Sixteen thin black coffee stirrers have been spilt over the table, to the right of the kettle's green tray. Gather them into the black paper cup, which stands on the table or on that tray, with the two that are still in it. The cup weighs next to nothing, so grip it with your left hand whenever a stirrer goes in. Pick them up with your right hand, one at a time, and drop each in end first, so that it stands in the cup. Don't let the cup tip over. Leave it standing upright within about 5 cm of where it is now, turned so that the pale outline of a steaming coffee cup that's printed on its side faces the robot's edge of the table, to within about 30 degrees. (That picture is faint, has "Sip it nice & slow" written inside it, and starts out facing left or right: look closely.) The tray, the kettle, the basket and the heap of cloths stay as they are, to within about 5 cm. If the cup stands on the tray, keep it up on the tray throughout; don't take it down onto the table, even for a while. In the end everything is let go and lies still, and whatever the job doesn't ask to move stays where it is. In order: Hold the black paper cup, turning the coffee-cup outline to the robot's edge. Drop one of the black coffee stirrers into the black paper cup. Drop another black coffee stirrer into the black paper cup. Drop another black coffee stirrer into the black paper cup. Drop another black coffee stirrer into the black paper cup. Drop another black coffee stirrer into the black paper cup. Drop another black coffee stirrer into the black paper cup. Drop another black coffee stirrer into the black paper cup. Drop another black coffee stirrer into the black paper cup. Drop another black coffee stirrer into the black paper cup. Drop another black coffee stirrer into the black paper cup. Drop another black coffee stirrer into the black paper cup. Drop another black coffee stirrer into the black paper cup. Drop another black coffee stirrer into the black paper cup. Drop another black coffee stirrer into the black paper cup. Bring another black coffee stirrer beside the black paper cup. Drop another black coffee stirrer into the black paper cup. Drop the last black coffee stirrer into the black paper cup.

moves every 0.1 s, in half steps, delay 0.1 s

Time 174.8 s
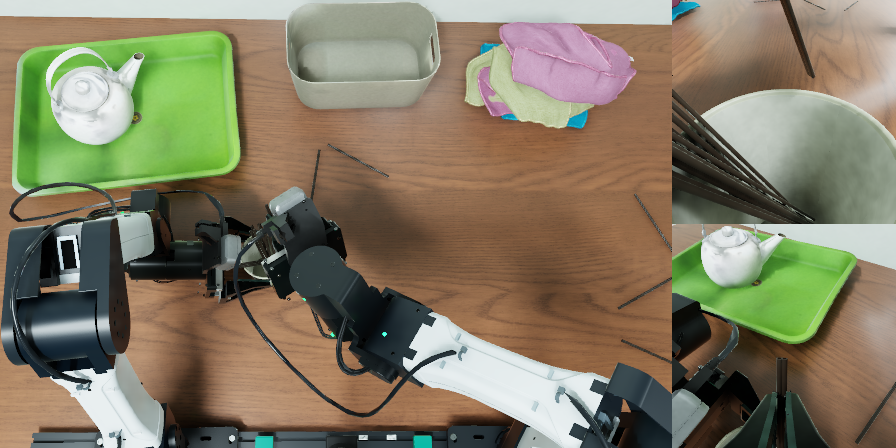C571 R483678313446537576582502557003 L482710307597521508509500400066

R455502489510490503498
R471514489507492507498
R485518488504496504498
R496536483
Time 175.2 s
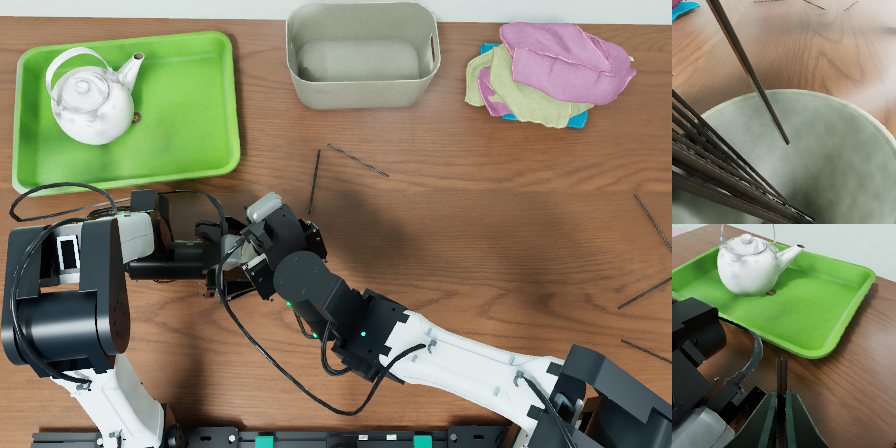C571 R477680313443533575580499561003 L482710307597521508509500400066

R495534485
R495532485
R495526485
R495520485
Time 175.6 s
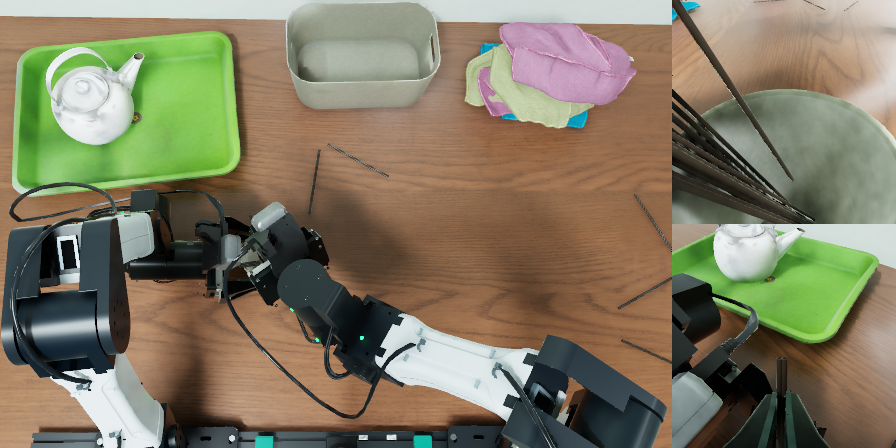C571 R478687313443533575579499561003 L482710307597521508509500400066

R493510485
R495508485
R495508485
R495510485
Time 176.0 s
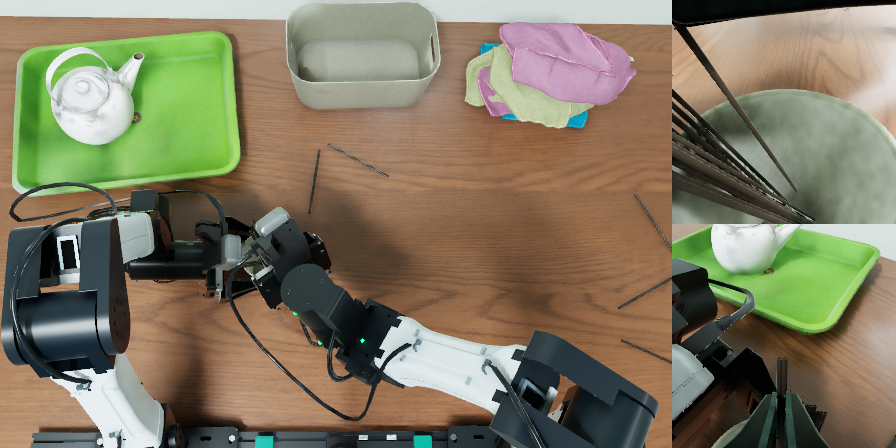C571 R479690312443533575579499561003 L482710307597521508509500400066

R497512488
R495508487
R493502489
R491496489
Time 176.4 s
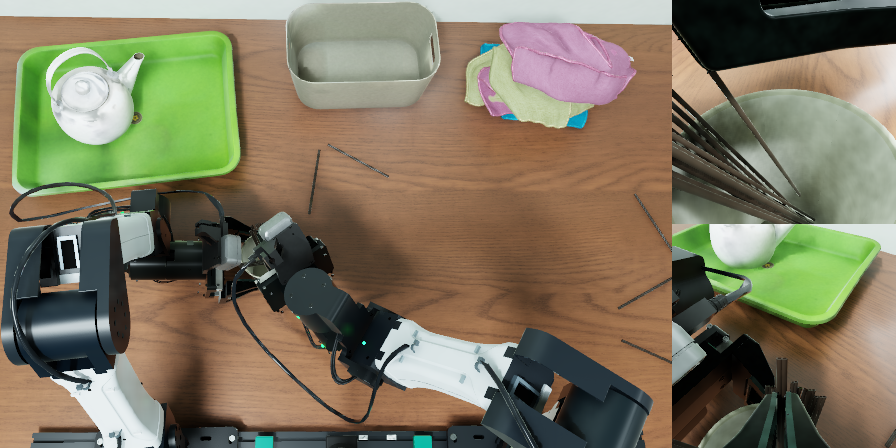C571 R480693312443534575579499561003 L482710307597521508509500400066

R491492489
R491492489
R491492489
R493492491
R495494493
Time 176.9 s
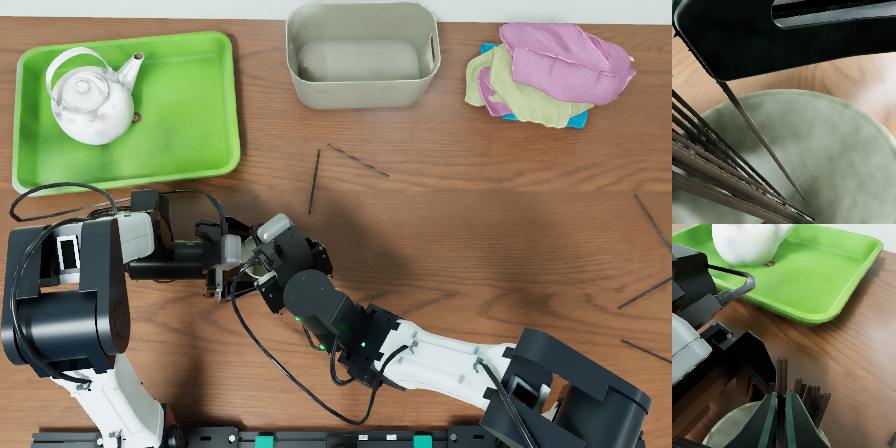C571 R479693311443534575579499561003 L482710307597521508509500400066

R496494498
R498494498
R500494500
R500494500
R500494500
R500496500
R500496500
R500496500
R500496500
R500496500
R500496500
R500496500500498502520
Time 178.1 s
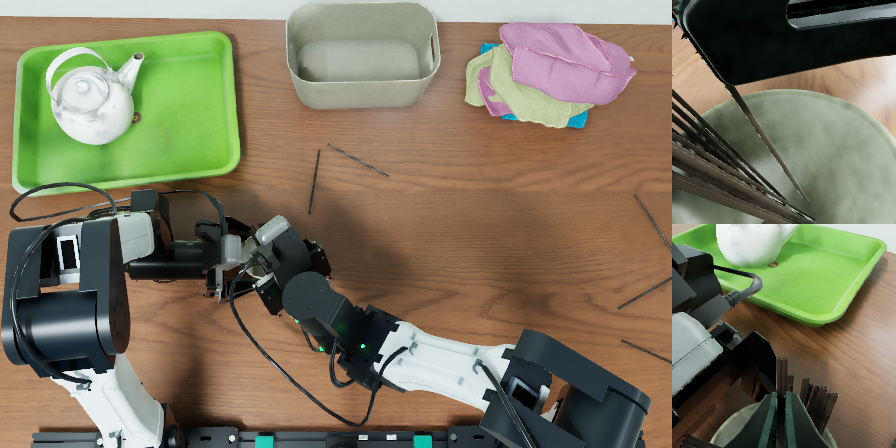C571 R479693311442534574579499562003 L482710307597521508509500400066

R500496500500498502520
R500496500500498500514
hold
hold
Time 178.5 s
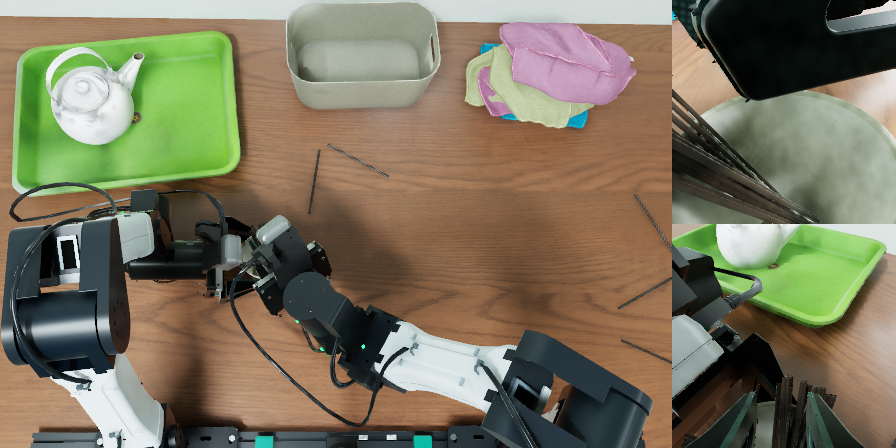C571 R479692311442533574579499562021 L482710307597521508509500400066

hold
R516502498488512503500
R535502494477526504500
R555492492471536511500
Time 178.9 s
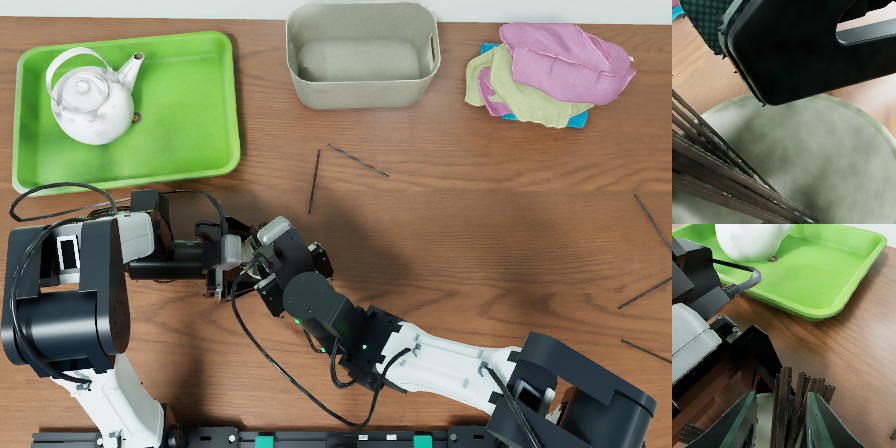C571 R481694310444538574579499561021 L482710307597521508509500400066

R567482495472544517500
R576480500474546519500
R584486501474544519500
R592494504474542517500
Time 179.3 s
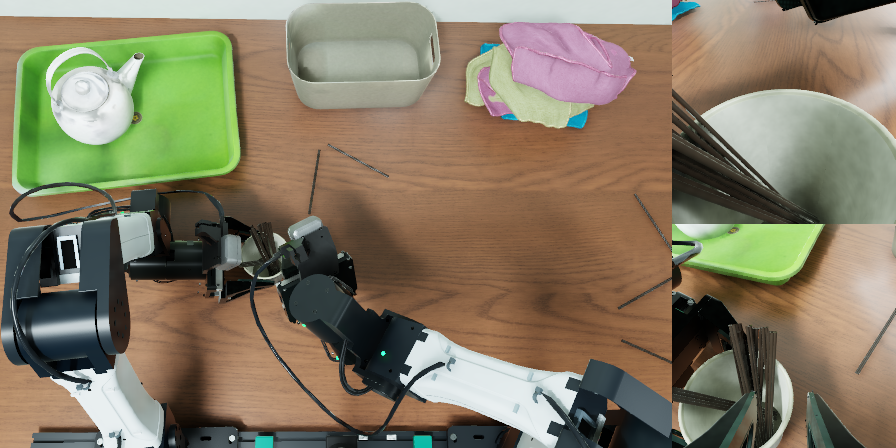C571 R491692307456549575588510546021 L482710307597521508509500400066

R596498506476540514500
R592500508479538512500
R590502507481536512500
R592504508481534510500
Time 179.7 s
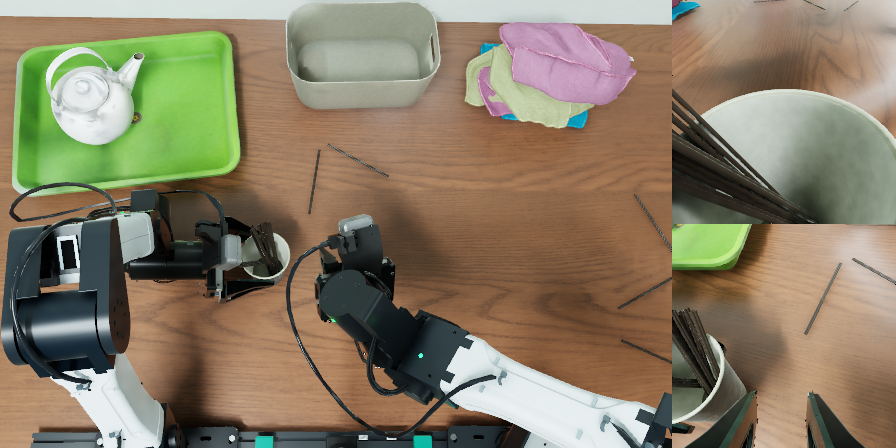C571 R506691307467557575594519527021 L482710307597521508509500400066

R592506504479530510500
R588506503479528510500
R584508501479526510500
R582510501479524508500
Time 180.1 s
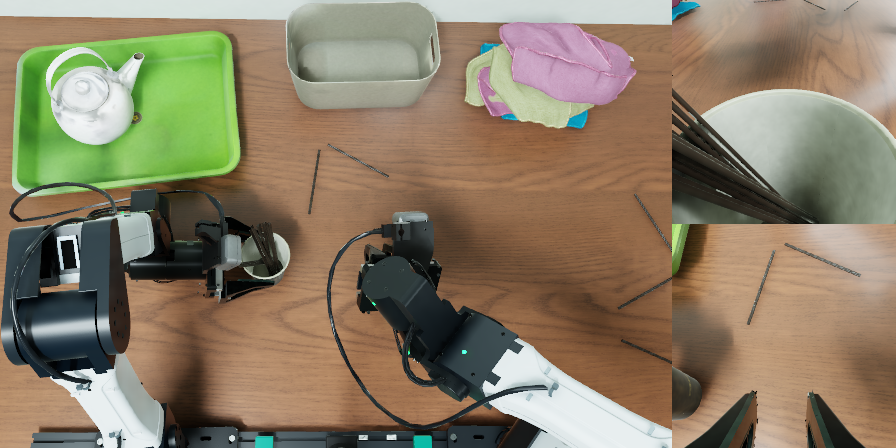C571 R522690307477564574597524510021 L482710307597521508509500400066

R583512499479522508500
R583510499479520508500
R583510499479520508500
R581512496479518506500
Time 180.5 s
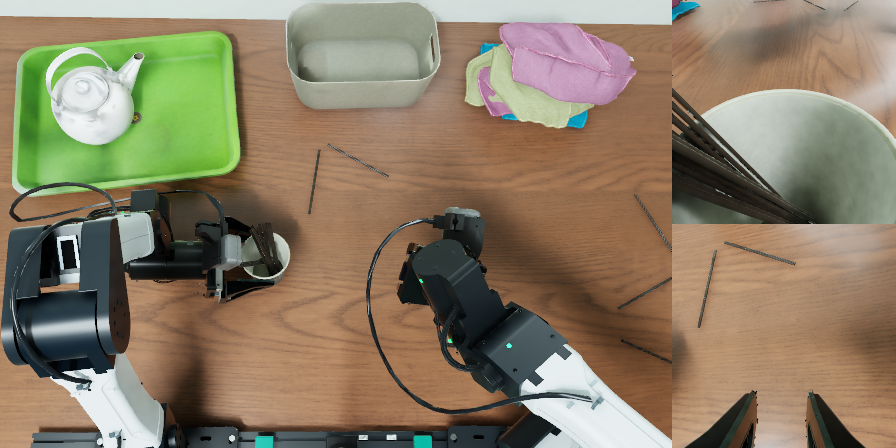C571 R537691307485571569596527493021 L482710307597521508509500400066

R579510498481516506500
R577508498481514504500
R576506500481512504500
R574502502483512504500
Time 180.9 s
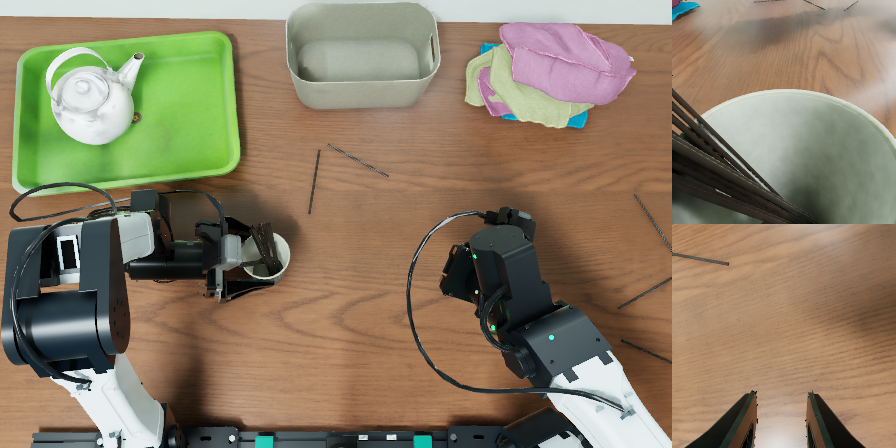C571 R553693306492578562593528477021 L482710307597521508509500400066

R572492507485510505500
R571484511487508505500
R573482514487508505500
R573488514485508505500
